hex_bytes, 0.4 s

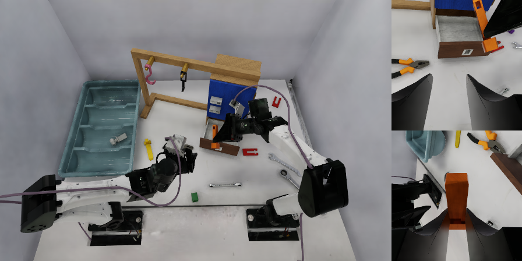R 92 749 431, -85 49 19, 53 79 31, 22. L -16 749 371, 46 24 86, 89 -21 -41, 48. Camera 942, 1 85 53, 100 -1 0

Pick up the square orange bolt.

8497EA7978308D18FCFFF7B49B482381D8E9789783
